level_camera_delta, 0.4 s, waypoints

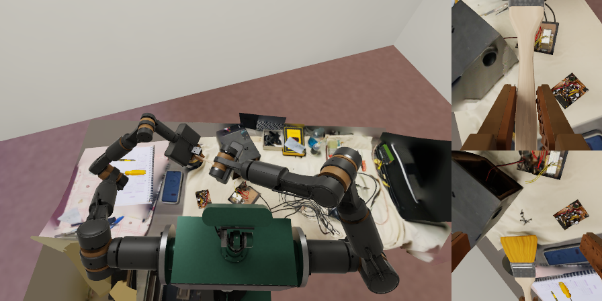R 29 947 463, 3 96 26, -46 25 -85, 72. L -87 976 527, 62 78 -12, -38 16 -91, 12. Camera 1237, 1 87 50, 100 -2 0

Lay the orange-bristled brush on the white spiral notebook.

R499500499500500500499 L364595523477475487488
